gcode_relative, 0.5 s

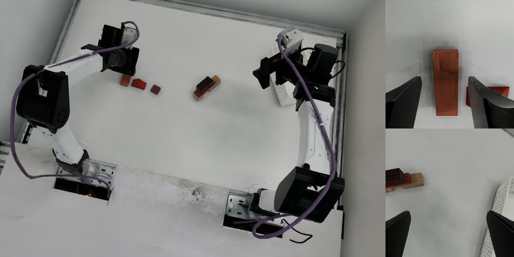R 423 -229 235, 62 61 -48, 70 -72 -1, 86. L 414 266 37, 49 -4 -87, -8 -100 0, 51. Camera -31 -84 998, 26 5 -96, 21 -98 0

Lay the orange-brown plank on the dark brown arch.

T1 G91 G1 X0.0 Y0.0 Z0.0 A0.0 B0.0 C0.0 S86.2
T2 G91 G1 X-0.6 Y0.0 Z-3.5 A0.0 B0.0 C0.0 S51.4
